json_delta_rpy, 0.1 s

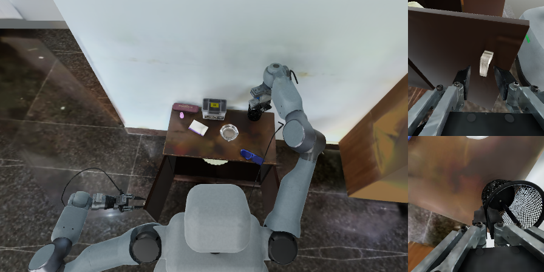R 656 -251 110, 3 2 -100, 91 41 3, 5. L 226 348 -77, 11 -89 -44, -99 -11 -2, 36. Camera -95 28 1207, 49 1 -87, 1 -100 -1

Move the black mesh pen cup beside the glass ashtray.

{"right": {"position": {"x": 0.2, "y": 2.3, "z": 0.2}, "rotation": {"roll": 0.0, "pitch": 0.0, "yaw": 0.3}, "grip": 0.00}, "left": {"grip": 0.36}}
